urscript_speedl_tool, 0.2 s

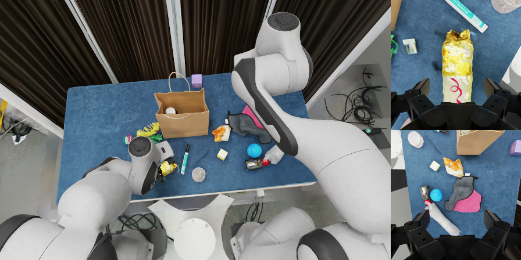R 190 775 432, 0 100 0, -9 0 100, 82. L -176 1076 244, 0 100 2, 46 2 -89, 83. Camera 1165, -1 93 36, 100 1 0

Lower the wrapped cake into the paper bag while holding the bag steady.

speedl(in_tool([0.000, 0.000, 0.000, 0.00, 0.00, 0.00]), a=5) # right
rq_move(8) # right
speedl(in_tool([-0.003, -0.004, 0.109, 0.01, -0.03, 0.00]), a=5) # left
rq_move(7) # left
